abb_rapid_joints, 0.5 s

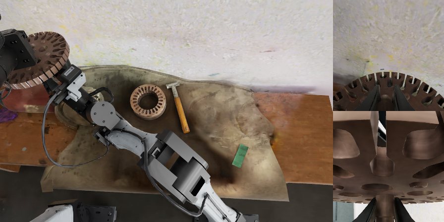R joints 56 130 89 78 -2 7, 336 275 362, 42 68 60, 88 -48 -8, 17. L joints 9 74 98 -49 -1 -8, 362 291 432, 89 17 -43, 23 -97 11, 14. Camera 40 -41 822, 39 2 -92, 5 -100 0
T_ROB_R: MoveAbsJ [55.7,129.6,88.5,78.4,-2.0,6.8], vmax, fine, tool0;
T_ROB_R: g_MoveTo 17.3;
T_ROB_L: MoveAbsJ [9.3,74.2,97.8,-49.1,-1.0,-7.9], vmax, fine, tool0;
T_ROB_L: g_MoveTo 14.4;

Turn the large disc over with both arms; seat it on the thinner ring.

T_ROB_R: MoveAbsJ [56.4,137.2,94.4,80.4,-0.9,1.9], vmax, fine, tool0;
T_ROB_R: g_MoveTo 0.0;
T_ROB_L: MoveAbsJ [11.0,71.2,96.8,-44.2,0.0,-1.8], vmax, fine, tool0;
T_ROB_L: g_MoveTo 0.0;
